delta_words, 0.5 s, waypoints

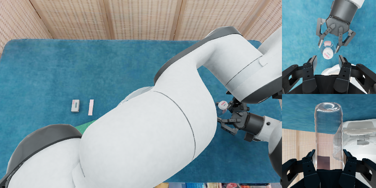R 316 746 233, -87 21 45, -46 0 -89, 53. L 312 613 235, 3 100 -1, -9 0 -100, 47. Camera 848, 0 92 38, 100 -1 0

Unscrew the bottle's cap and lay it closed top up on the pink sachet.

R right 0 tipaway 0 close 40 L left 2 down 50 tipaway 1 ccw 1 tipleft 2 open 1
